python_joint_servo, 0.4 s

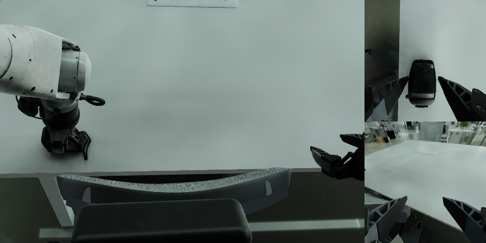R joints -109 -69 137 -114 -7 39 74, 352 -396 143, 73 33 -60, 39 -92 -2, 80. L joints 157 78 -108 -84 111 -25 35, 437 203 48, 0 17 -99, 100 -1 0, 67. Camera -7 12 856, 51 -10 -85, -6 -99 8
right.servo_j([-1.895, -1.204, 2.393, -1.985, -0.124, 0.676, 1.283])
right.gripper.move(0.080)
left.servo_j([2.737, 1.363, -1.887, -1.462, 1.936, -0.438, 0.608])
left.gripper.move(0.067)

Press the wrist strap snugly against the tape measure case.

left.servo_j([2.738, 1.370, -1.896, -1.463, 1.930, -0.448, 0.607])
left.gripper.move(0.080)
